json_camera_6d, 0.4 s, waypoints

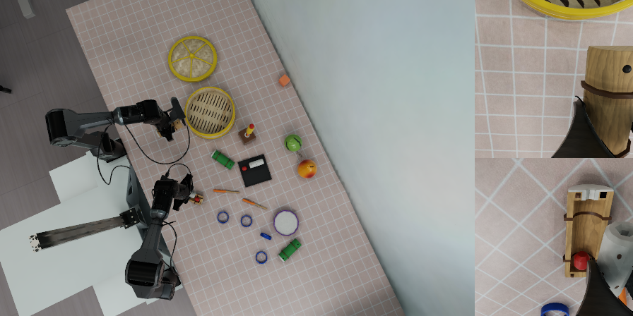R -196 144 1118, 18 20 96, 36 -92 12, 24. L -272 -122 1093, 2 12 99, 42 90 -12, 38. Camera 1199, 0 -12 -99
{"right": {"position": [-0.196, 0.144, 1.118], "rotation": [-0.914, -0.329, 0.236, 0.364, -0.923, 0.122], "gripper": 0.024}, "left": {"position": [-0.272, -0.122, 1.093], "rotation": [0.907, -0.420, 0.030, 0.421, 0.900, -0.116], "gripper": 0.038}}

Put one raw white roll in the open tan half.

{"right": {"position": [-0.206, 0.154, 1.141], "rotation": [-0.925, -0.338, 0.173, 0.360, -0.926, 0.114], "gripper": 0.022}, "left": {"position": [-0.272, -0.122, 1.093], "rotation": [0.906, -0.421, 0.028, 0.422, 0.899, -0.115], "gripper": 0.031}}
